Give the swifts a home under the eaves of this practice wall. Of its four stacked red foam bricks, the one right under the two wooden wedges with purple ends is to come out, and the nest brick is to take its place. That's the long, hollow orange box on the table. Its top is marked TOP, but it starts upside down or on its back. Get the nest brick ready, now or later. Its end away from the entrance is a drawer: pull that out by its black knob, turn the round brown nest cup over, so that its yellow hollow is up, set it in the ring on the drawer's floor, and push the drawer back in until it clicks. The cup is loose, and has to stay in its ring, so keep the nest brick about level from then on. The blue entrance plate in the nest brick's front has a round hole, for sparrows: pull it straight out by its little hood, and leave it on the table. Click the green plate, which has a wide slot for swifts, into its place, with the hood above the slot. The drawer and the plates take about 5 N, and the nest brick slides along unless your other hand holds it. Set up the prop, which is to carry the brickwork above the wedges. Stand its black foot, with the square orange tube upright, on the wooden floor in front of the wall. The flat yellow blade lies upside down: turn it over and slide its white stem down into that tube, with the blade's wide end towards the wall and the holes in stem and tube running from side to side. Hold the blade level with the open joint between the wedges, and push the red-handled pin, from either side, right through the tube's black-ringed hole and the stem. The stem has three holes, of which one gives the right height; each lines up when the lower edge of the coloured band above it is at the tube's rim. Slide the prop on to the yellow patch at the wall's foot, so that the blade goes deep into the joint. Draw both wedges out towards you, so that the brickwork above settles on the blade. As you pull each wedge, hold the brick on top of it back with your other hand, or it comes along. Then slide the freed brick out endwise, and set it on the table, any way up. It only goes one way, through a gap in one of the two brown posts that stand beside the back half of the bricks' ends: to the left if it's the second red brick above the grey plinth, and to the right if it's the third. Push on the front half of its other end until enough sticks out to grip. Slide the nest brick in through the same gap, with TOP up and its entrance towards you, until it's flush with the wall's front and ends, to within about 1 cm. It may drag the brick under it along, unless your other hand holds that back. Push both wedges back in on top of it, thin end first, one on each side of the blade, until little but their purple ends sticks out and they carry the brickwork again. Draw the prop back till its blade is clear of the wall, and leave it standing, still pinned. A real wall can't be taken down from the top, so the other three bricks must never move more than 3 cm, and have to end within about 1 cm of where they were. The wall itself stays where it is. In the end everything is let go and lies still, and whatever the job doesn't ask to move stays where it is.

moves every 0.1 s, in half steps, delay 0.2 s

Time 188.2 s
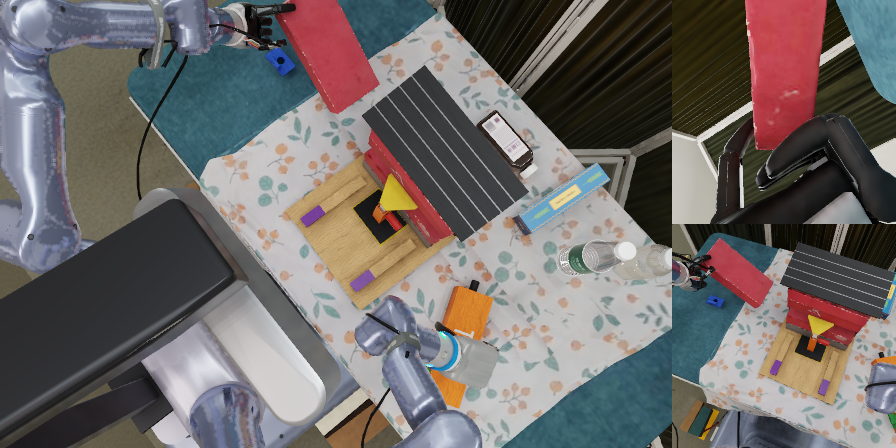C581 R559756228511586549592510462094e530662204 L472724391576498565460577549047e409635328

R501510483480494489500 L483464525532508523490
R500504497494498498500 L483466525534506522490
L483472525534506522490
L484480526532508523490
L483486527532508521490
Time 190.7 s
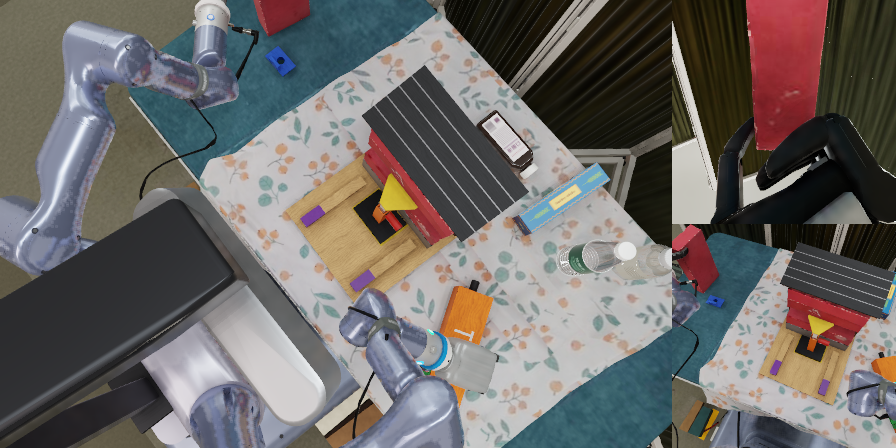C581 R559757225515591540594500465094e527666209 L459722411586491549450501587047e424656329

hold
hold
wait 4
R500518500 L500500500502500501533
R500538500 L500500500502500501533
R498546499500498500500 L500498500500500500526
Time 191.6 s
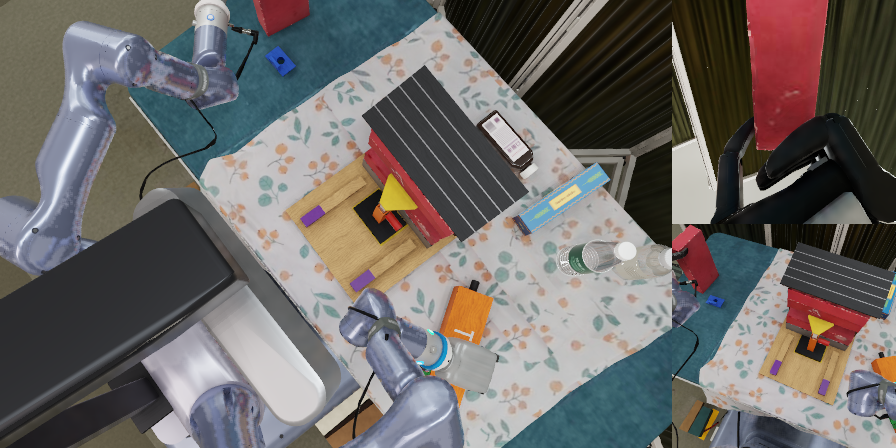C581 R560758225515590540594500465094e526667210 L459722411587491549450500587047e424656329

R498542499 L500498500500500500508
R498532499 L500482500500500500505
R498522499 L501472498
R500516500 L502466501
R500510500 L500482500
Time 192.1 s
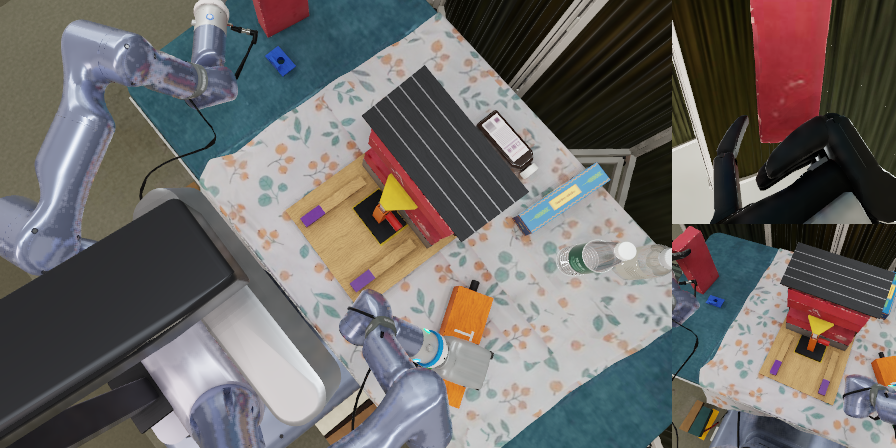C581 R559767225514590540594500465094e525674210 L459720411587492549451500587067e424654329

R498504499498500499460 L500486500
R500502497498500499460 L501486498
R498500499499498502460 L502482501
R500500500499498502460 L500484500
R500500500500500500460 L500486500
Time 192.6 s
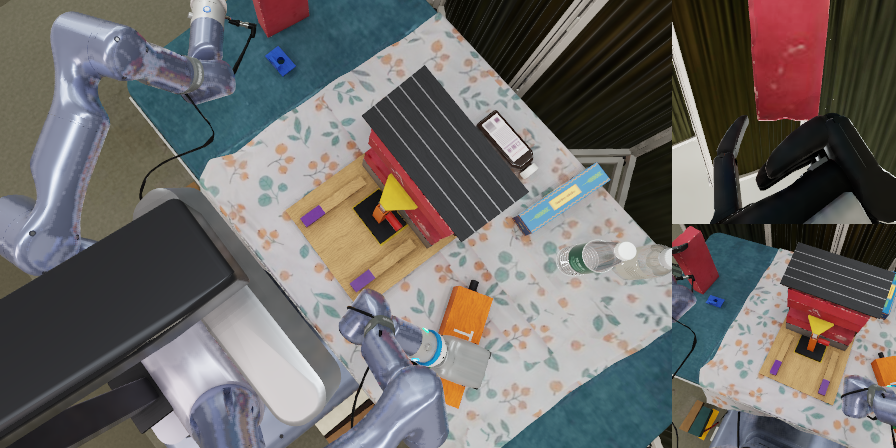C581 R559768225514591540594500466076e524675211 L459715411587491549451500587067e423649328

R498500499500500500460 L501486498
L501490498
L501494498
hold
hold
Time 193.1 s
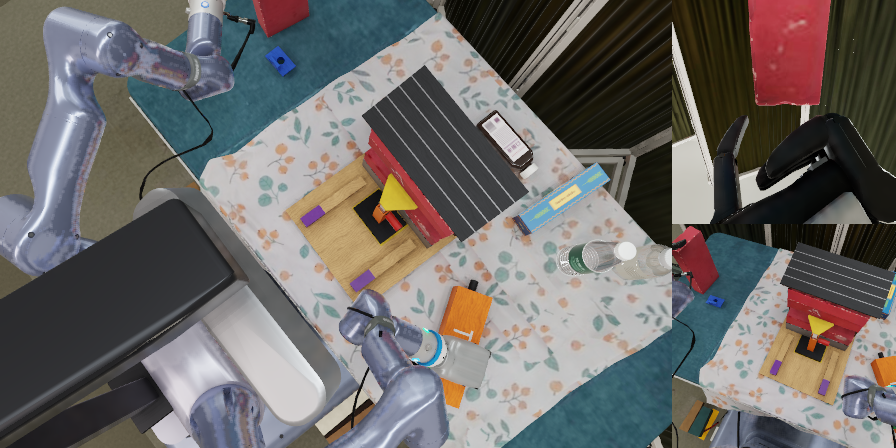C581 R559768225514591540594500466076e524674211 L459712411587491549451500587068e423646328

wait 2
R500480500 L507492472490500497505
R500458500 L517484444479500494505
R506450502 L521480442478502493505
R498450509500496500490 L517486440476502491500
R487450513499492502490 L515492433476500491500
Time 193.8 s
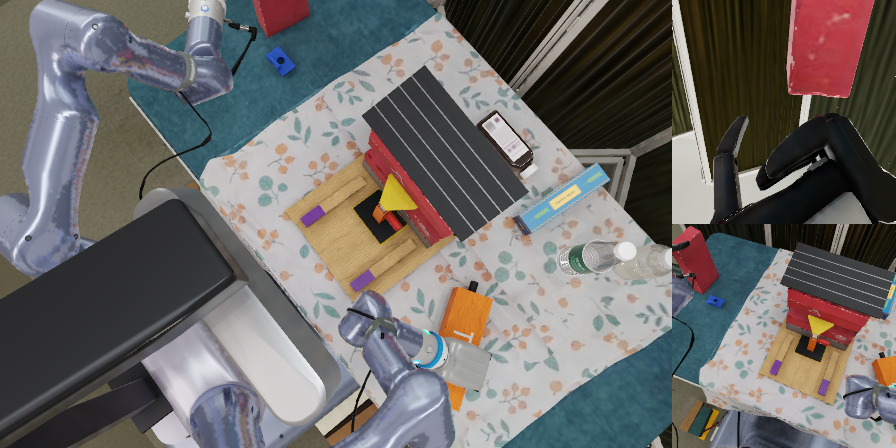C581 R559762225513591540594501466076e526669210 L462710401587495550451513586068e421637325

R486452517499490502490 L516494436478502493500e499448476
R480450522499486504490 L514498437478502493500e497452475
R468448528499482507490 L512500433475500493500
R468450528499482507490 L514502434475502493500
R465452531501480506490 L514502437478502493500
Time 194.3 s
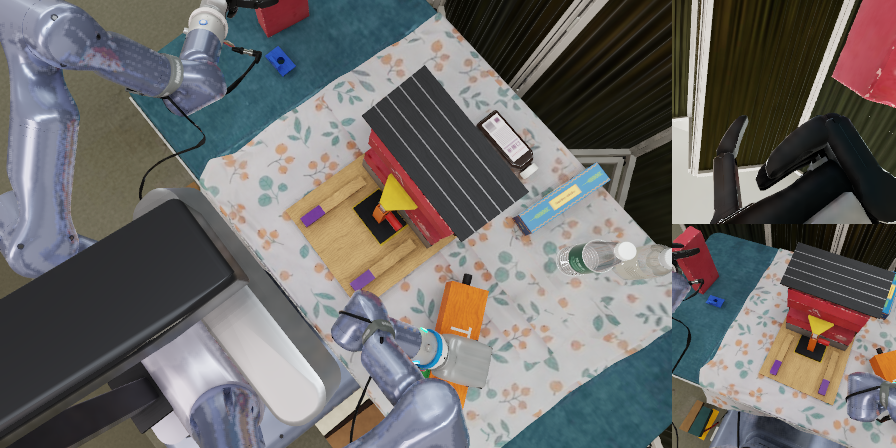C581 R553751229505592539597505476076e527660210 L465709386587499550453532582069e419626321

R461450533501478506490e500464497 L511504435478500493500
R457448535499476507490e498464496 L514506432477500494500
R460448537501478506490 L515506433477502494500
R460450540502478504490 L515506433475502493500
R459450542503478502490 L514506432475500493500e492474478
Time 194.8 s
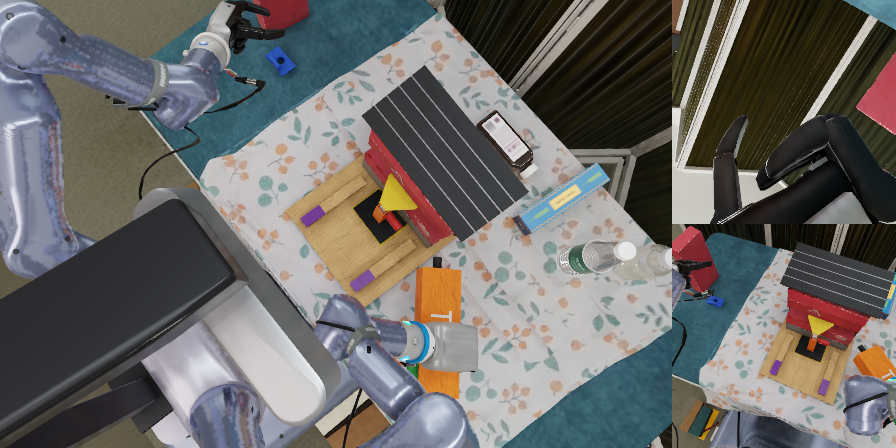C581 R542738237490592537599512497076e526649210 L469711367588505548457553573069e415617316

R477468525502488501490 L508502461487500494500e500482484
R479472529503488500490 L508504458487502497500
R469466542503484500490 L508506445480500497500
R462458557506480499490 L517508431475500493500
R465462559505480497490 L515506433477500494500
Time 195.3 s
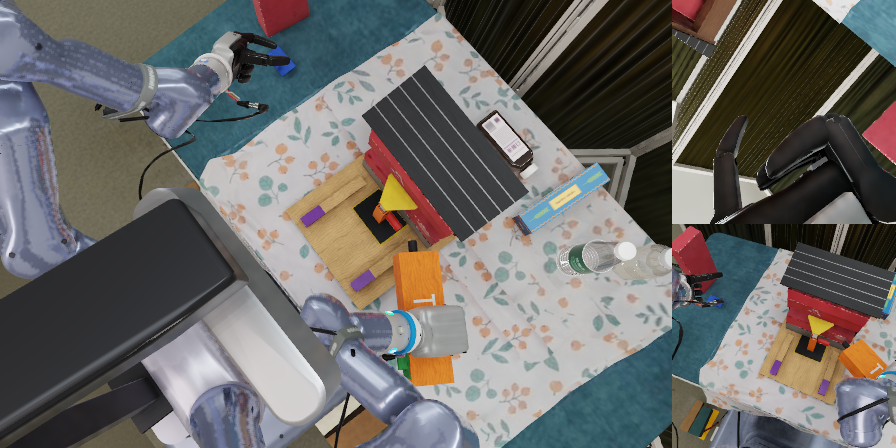C581 R534730244484592536599513510076e524643212 L471712355588509546460565564069e413613313

R467468561504482495490 L514506432477502494500
R467470563505482497490 L515504433475500493500
R479480539504490498490 L508504461485500496500
R479484542504490498490 L508502461485500496500
R473482556504486495490 L510504446480502497500
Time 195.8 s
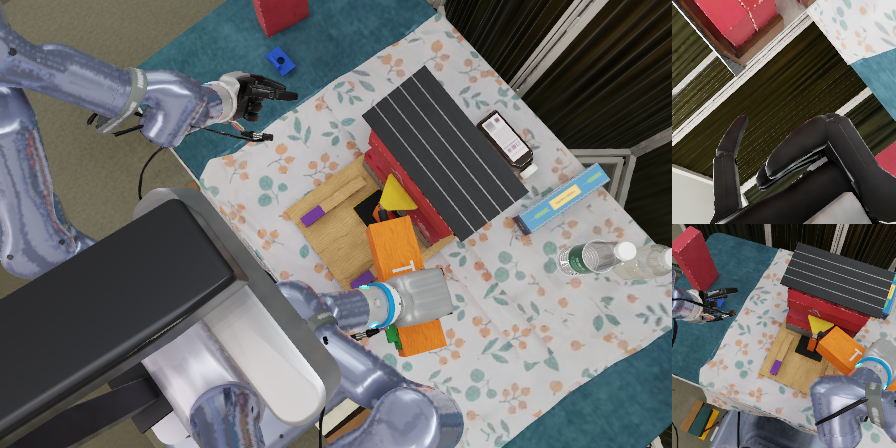C581 R526723258481591536596510526076e518639218 L475713338589514542464579550069e410611310

R467478571507482495490 L517504434475500496500
R479486545504488498490 L510502462485498496500
R479486545502490497490 L510500465485500496500
R473484556504488495490 L511502448480502497500
R465482569507484495490 L516502438475498496500
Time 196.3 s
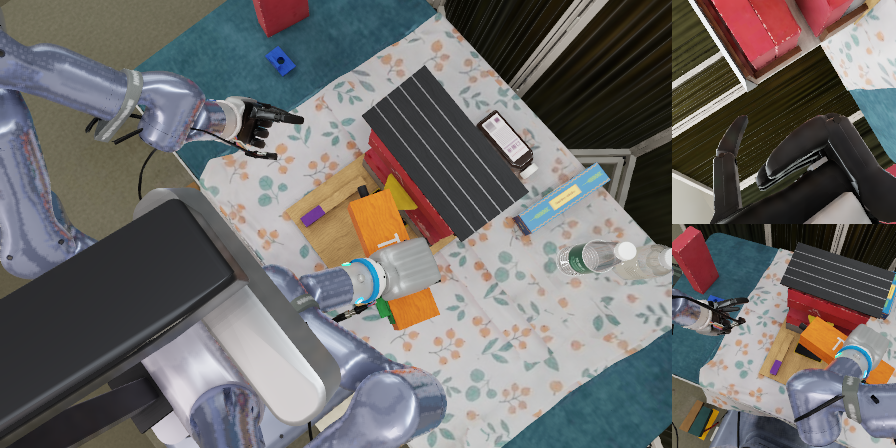C581 R521719269480591535593507535076e514638223 L477714327591518538467586539069e409610310

R478488544505490497490 L510500465487498497500
R478488547505490497490 L512500466487500497500
R474486558504488495490 L514502450480502497500
R465482572505484494490 L517502440475500496500
R478488544504490495490e483512517 L510504465484498498500
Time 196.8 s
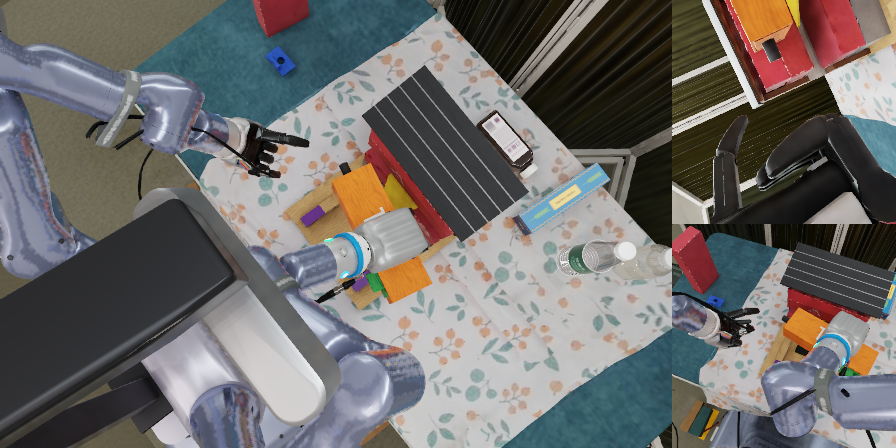C581 R514716284479591536588502547076e508638228 L481714312592521534470593522069e409611311

R492494517e498512506 L513502462481500498500
L519502451478502498500
R502498504 L520502449477500497500
R499498504 L511502470487500497500
R500498503 L509500479488498498500
